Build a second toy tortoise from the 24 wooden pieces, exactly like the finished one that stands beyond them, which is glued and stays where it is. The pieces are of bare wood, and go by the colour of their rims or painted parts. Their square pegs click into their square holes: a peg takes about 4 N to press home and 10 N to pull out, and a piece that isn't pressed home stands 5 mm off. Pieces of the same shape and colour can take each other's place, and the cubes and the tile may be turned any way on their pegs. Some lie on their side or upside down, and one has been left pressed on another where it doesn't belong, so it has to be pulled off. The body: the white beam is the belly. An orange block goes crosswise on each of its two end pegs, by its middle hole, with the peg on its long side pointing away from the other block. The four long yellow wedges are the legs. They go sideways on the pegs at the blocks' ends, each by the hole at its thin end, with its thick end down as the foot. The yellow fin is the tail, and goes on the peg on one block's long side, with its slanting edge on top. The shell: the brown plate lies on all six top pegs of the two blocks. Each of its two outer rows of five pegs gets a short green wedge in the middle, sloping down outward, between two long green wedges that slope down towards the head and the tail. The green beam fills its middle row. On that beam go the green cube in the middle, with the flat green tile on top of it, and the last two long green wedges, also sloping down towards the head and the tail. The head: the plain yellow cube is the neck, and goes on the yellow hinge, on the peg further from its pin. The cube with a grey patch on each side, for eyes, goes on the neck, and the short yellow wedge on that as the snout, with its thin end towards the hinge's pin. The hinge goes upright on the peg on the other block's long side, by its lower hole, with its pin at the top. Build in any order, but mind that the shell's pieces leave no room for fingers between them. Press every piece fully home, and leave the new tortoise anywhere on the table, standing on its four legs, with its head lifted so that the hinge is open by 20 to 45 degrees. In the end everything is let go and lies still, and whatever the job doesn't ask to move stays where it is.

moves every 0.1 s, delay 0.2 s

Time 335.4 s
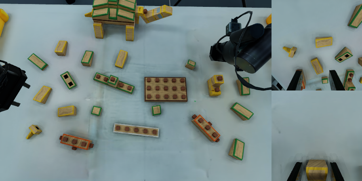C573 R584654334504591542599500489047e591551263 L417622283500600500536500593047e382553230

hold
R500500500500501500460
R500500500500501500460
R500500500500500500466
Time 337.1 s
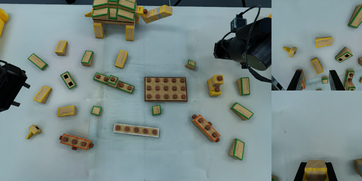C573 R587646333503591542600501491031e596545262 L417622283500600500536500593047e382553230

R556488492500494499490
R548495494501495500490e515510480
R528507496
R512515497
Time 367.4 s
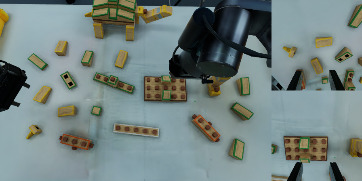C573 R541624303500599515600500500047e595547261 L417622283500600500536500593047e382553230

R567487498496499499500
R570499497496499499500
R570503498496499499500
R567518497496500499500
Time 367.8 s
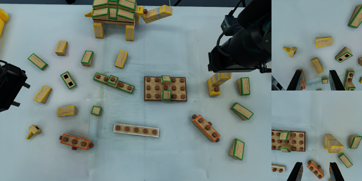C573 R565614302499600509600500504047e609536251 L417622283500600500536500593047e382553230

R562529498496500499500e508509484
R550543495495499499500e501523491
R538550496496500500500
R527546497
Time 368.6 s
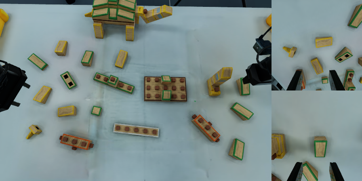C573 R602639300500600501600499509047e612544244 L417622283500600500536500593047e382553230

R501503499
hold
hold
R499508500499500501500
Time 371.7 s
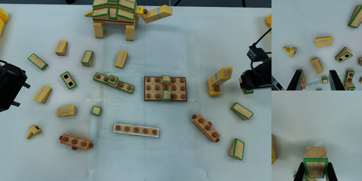C573 R602645298499600500599501513031e610547244 L417622283500600500536500593047e382553230

R457470465499469500490
R451475471499466500490
R443481480500465500490
R439486487501464500490e490516512
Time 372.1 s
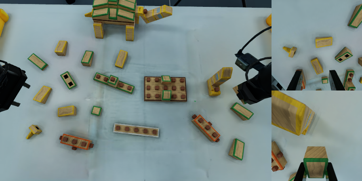C573 R586633286499600499587501549031e616538240 L417622283500600500536500593047e382553230

R434491492501463501490e482527519
R433494495500463501490
R440505507500464501490
R447515519501466501490
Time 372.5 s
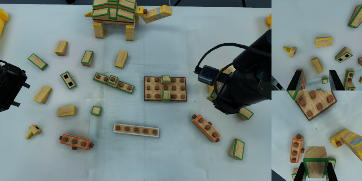C573 R562628281500600499551500586031e611543245 L417622283500600500536500593047e382553230

R461519522501474500490
R470519519500480500490
R485517511500490500490
R494515504
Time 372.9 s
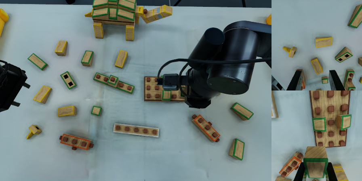C573 R543634287499600500509500600031e598553256 L417622283500600500536500593047e382553230

R500509501
R500504499
hold
hold
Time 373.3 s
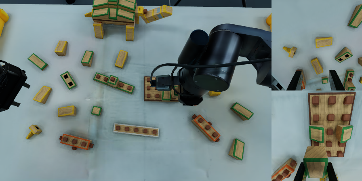C573 R540638289499600500503500600031e594556258 L417622283500600500536500593047e382553230

R502506499
R504511499500499500490
R503514499
R500515499
R498513499
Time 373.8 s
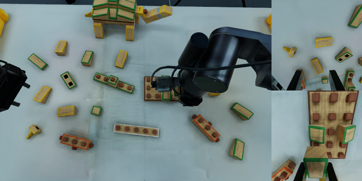C573 R541641290499600500503500600031e593557258 L417622283500600500536500593047e382553230

R499510499
R500505500
R500502499
hold
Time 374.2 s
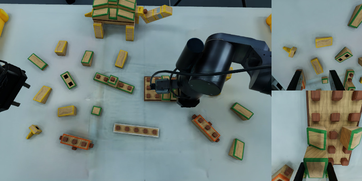C573 R541646290499600500502500600031e592559257 L417622283500600500536500593047e382553230

hold
R500502499
R500503498
R500504499
R500504499
R500504500
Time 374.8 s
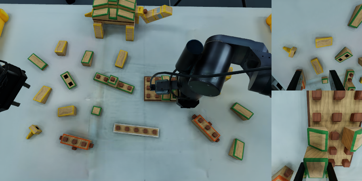C573 R541647289499600500502500600031e592560257 L417622283500600500536500593047e382553230

R501504500
R501503499
hold
hold
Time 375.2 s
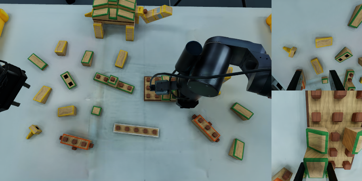C573 R541648289499600500502500600031e591560257 L417622283500600500536500593047e382553230

hold
R500503500
R500506500
R499507500
R500507500
R500504500
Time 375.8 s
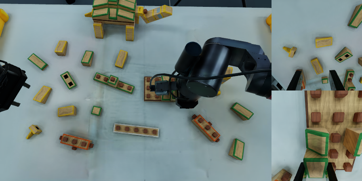C573 R541649289500600500502500600031e591561257 L417622283500600500536500593047e382553230

R500503500
R500501500
R500499500
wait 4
R500499500500500500517
R500500500500500500517
R500500500500500500515
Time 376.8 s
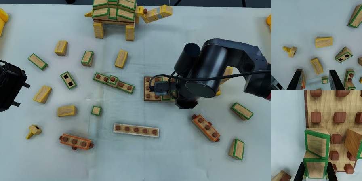C573 R541650289499600500502500600032e590561257 L417622283500600500536500593047e382553230

hold
hold
hold
hold
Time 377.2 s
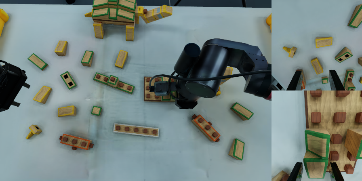C573 R541650289499600500502500600047e590561257 L417622283500600500536500593047e382553230

R501489500
R501479500
R511472489500505500500
R521471475500509500500
R536473464500513499500
R543474460500516499500
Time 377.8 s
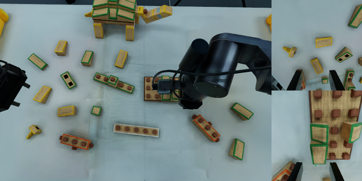C573 R543641286499600500507500600047e596556255 L417622283500600500536500593047e382553230

R554483467500519499500
R560491474500520500500
R566497479499521500500e531463459
R566500481499522499500e523463463
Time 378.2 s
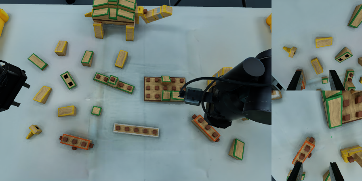C573 R561633272499600501532500595047e612544242 L417622283500600500536500593047e382553230

R562510493499522499500
R558518504499521499500
R545522513500517499500
R533522516500513499500
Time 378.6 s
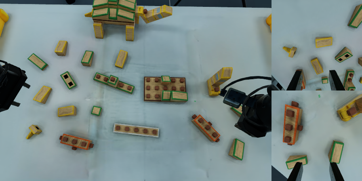C573 R586635267499600500559501581047e620532230 L417622283500600500536500593047e382553230

R518517513500509500500
R512512510500506500500
R504506506
R500502503
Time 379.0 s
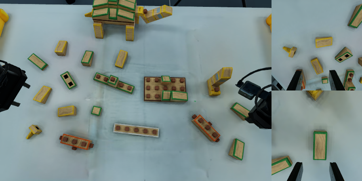C573 R599642272501600500572500570047e620535230 L417622283500600500536500593047e382553230

hold
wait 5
R500507500
R501514500
R501520499
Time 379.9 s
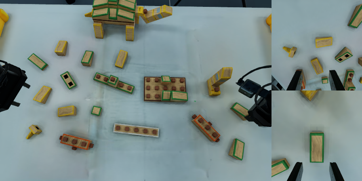C573 R599644273500600500573500569047e619537230 L417622283500600500536500593047e382553230

R501521499
R500518499
R500514499
R500507499
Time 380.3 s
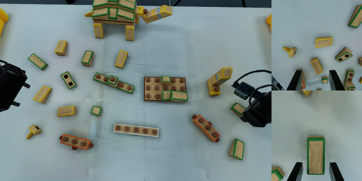C573 R600651273500600500573500569047e618543231 L417622283500600500536500593047e382553230

R500502499
hold
hold
R500500500500500500460
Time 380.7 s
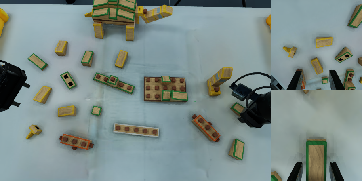C573 R600653273500600500573500568047e617545231 L417622283500600500536500593047e382553230

R500500500500500500460
R500500500500500500466
R500500500500500500470
R500500500500500500470
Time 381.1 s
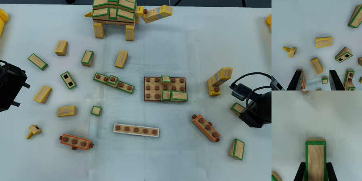C573 R600653273500600500573500569031e617545231 L417622283500600500536500593047e382553230

R500500500500500500470
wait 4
R500489500
R500479500
R489471503500496500490
R477469504500492500490
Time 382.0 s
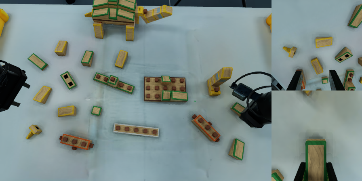C573 R599651273500600500573500569031e618543231 L417622283500600500536500593047e382553230

R457470511501487500490
R445473513501483500490
R433480515501481501490
R433485515501482501490
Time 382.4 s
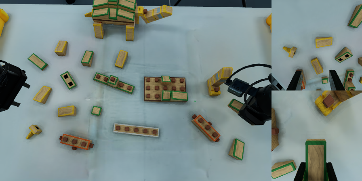C573 R588639275501600499563500578031e618539234 L417622283500600500536500593047e382553230

R431489514500483501490
R431490514500483501490e467534530
R430491515501482501490e460533530
R431491515501483501490
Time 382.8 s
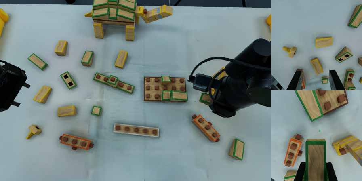C573 R565634280501600499545500589031e611547243 L417622283500600500536500593047e382553230

R434497514501483501490
R436503513500482501490
R448508510500484500490
R457509509501487500490
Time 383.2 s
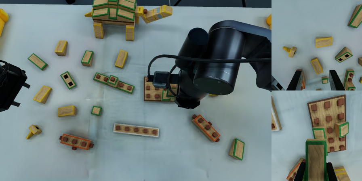C573 R534632287500600500518500598031e592559257 L417622283500600500536500593047e382553230

R477513505500493499490
R490515502
R499510501e496508496
R499503500e499506496
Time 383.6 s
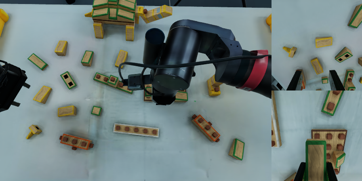C573 R520637290500600500503500600031e578563263 L417622283500600500536500593047e382553230

hold
hold
hold
hold
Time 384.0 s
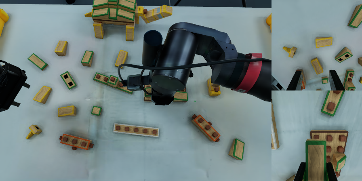C573 R520638290500600500503500600031e577565262 L417622283500600500536500593047e382553230

R500505500
R499510500500500501490
R499514499
R501515499
R501513499
R501510499
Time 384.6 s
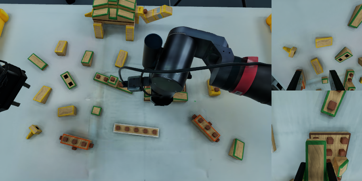C573 R520642290499600500503500600031e577566261 L417622283500600500536500593047e382553230

R500505499
hold
hold
hold
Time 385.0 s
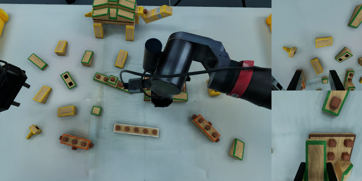C573 R520645290499600500503500600031e576567260 L417622283500600500536500593047e382553230

R500502500
R500504499
R500504499
R500504499
R500504500
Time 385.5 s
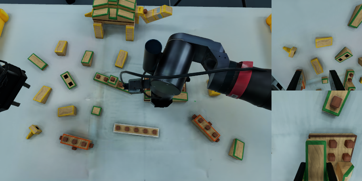C573 R520646290499600500503500600031e576567260 L417622283500600500536500593047e382553230

R500504500
R500502499
hold
hold
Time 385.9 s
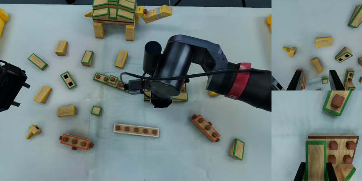C573 R520648290499600500503500600031e576568260 L417622283500600500536500593047e382553230

hold
R500503500
R500506500
R500507501
R500508501
R500505500
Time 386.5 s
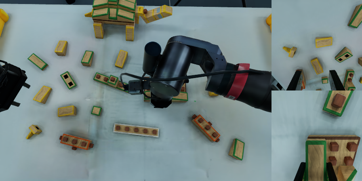C573 R520649290499600500503500600031e575568260 L417622283500600500536500593047e382553230

R500503500
R500502500
R500500500
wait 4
R500500500500500500517
R500500500500500500517
R500500500500500500515
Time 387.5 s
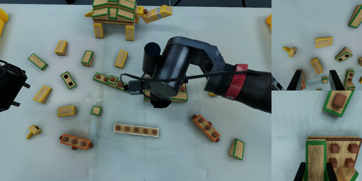C573 R520650290499600500503501600032e575569260 L417622283500600500536500593047e382553230

hold
hold
hold
hold
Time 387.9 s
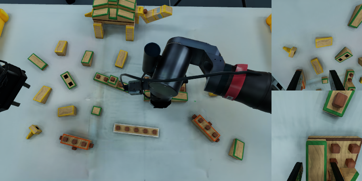C573 R520650290499600499503501600047e575569260 L417622283500600500536500593047e382553230

R501490500
R501480500
R512477494500511500500
R523479486500523500500
R536484476500531499500
R541486473500535499500
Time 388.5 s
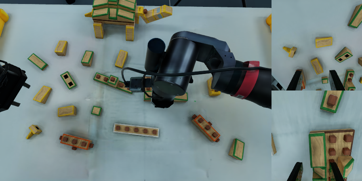C573 R523642288499600500515501599047e580567259 L417622283500600500536500593047e382553230

R546491469499536500500
R548494468500537500500
R551498465500537499500e541494451
R551500464499537499500e539490448
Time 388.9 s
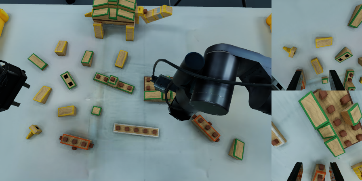C573 R539637276499600500562501578047e596565247 L417622283500600500536500593047e382553230

R552501462499537499500
R552500464499537499500
R551502464499537500500
R550505465499537499500
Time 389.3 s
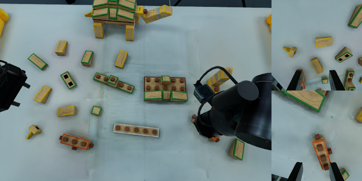C573 R556637264499600500591501540047e610561229 L417622283500600500536500593047e382553230

R546509467499535499500
R541511471499533499500
R534511476499528499500e504487468
R528510481499522499500e500493472
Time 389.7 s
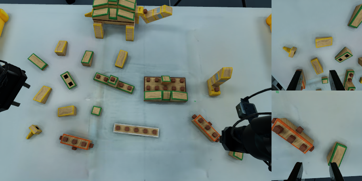C573 R576639249499600500598501481047e619547210 L417622283500600500536500593047e382553230

R518507486500516499500
R513505490500511499500
R505503495500505500500
R503501499
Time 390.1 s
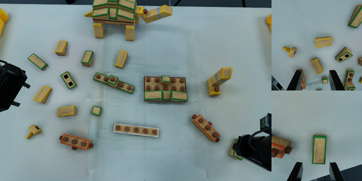C573 R586643242500600500589500454047e620544201 L417622283500600500536500593047e382553230

hold
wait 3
R500507500
R500515499500501500500
R498520500
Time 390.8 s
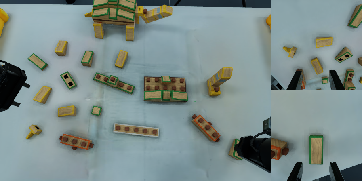C573 R587643242500600500587500451047e620543200 L417622283500600500536500593047e382553230

R498521500
R498517501
R499514501
R499507502
